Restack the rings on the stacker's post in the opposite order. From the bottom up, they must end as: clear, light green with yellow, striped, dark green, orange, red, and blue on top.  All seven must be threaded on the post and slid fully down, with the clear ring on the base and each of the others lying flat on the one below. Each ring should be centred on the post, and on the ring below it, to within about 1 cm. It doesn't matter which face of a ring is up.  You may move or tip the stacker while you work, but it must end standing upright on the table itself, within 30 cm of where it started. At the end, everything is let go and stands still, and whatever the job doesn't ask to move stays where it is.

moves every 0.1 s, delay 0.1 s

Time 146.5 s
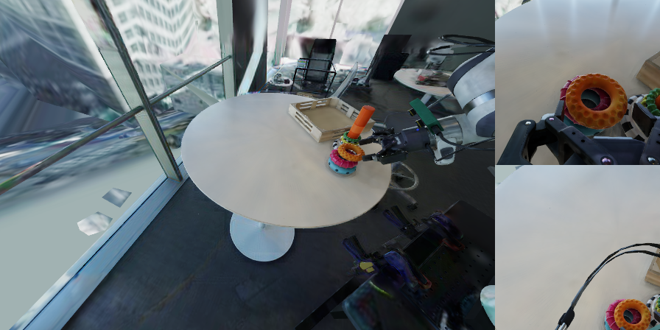C546 R599597363421556526532502595088e643459284

R493512504
R496511503
R498510502
R499510502
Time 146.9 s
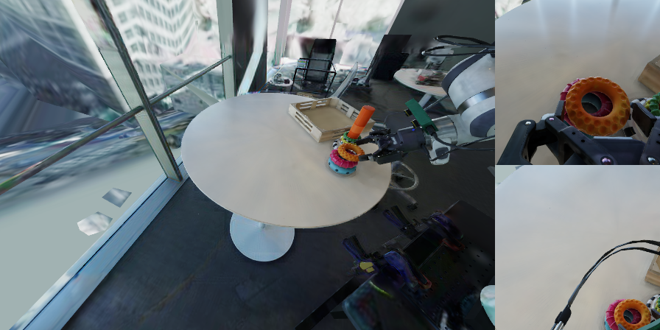C546 R597597363422556526532502595088e642459285

R499509501
R499509501
R499509501
R499509501
R499509501
R499508501
R500506502
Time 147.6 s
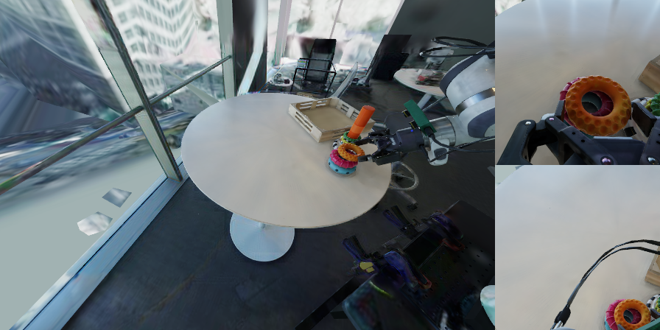C546 R597599363422557526532501595088e642460285

R501503502
R502500502
R502499501
R502498501
